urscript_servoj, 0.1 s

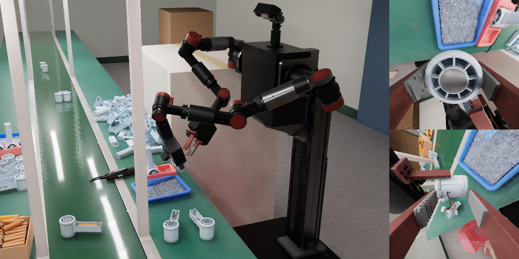R joints 4 112 -36 -98 -147 -68 23, 398 44 208, 67 35 -65, -51 -42 -75, 45. L joints -149 -116 93 -38 -23 108 -34, 453 77 178, -36 -42 -83, 15 -91 39, 56. Camera 943 1615 903, -32 -88 -34, -94 34 0
servoj([0.0651, 1.9623, -0.6254, -1.7073, -2.5585, -1.1892, 0.4085]) # right
rq_move(91) # right
servoj([-2.5950, -2.0171, 1.6240, -0.6612, -0.4022, 1.8869, -0.5948]) # left
rq_move(52) # left

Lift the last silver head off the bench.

servoj([0.0657, 1.9628, -0.6195, -1.7066, -2.5550, -1.1899, 0.4090]) # right
rq_move(88) # right
rq_move(201) # left
